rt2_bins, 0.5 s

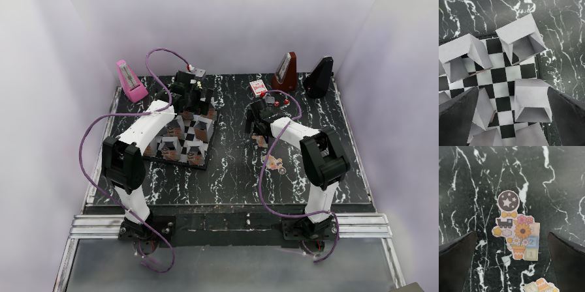R 417 -151 51, 61 -5 -79, -13 -99 -4, 88. L 459 117 178, 67 -23 -71, -33 -95 -1, 86. Camera -157 -3 956, 48 3 -88, 0 -100 -3

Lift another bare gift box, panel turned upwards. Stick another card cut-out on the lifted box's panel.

0 128 128 128 128 128 128 0 116 115 120 129 133 120 9
